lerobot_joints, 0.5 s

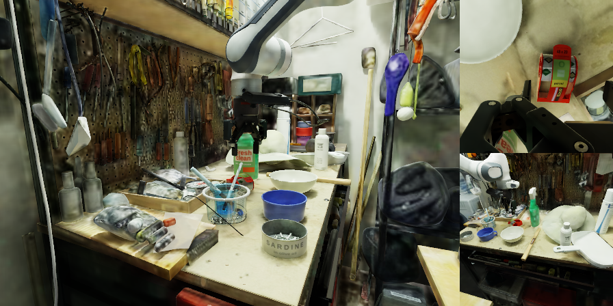R joints -10 20 -11 -104 7 124 6, 604 -205 121, 1 5 -100, 51 86 5, 77. Camera 316 479 253, 44 -88 -17, -90 -44 -2
{"j1.pos": -9.7, "j2.pos": 20.3, "j3.pos": -10.6, "j4.pos": -103.6, "j5.pos": 6.9, "j6.pos": 123.7, "j7.pos": 5.7, "grip.pos": 87}

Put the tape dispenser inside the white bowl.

{"j1.pos": -7.9, "j2.pos": 21.8, "j3.pos": -11.2, "j4.pos": -102.7, "j5.pos": 3.9, "j6.pos": 124.4, "j7.pos": 9.7, "grip.pos": 87}
